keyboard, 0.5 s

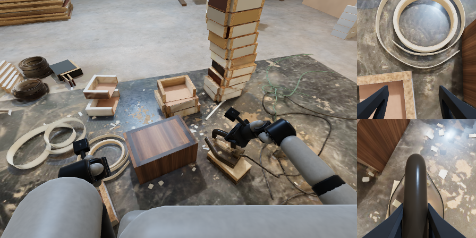R 206 585 455, -47 79 39, 64 1 77, 25. L -301 586 303, -25 83 50, 90 0 44, 59. Base. Camera 741, 0 72 69, 100 1 0

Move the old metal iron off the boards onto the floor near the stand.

R> a2 r35 s22 i2 q2 x25 L> d24 r34 w63 i3 e9 j1 z7 B 0 0 0.1
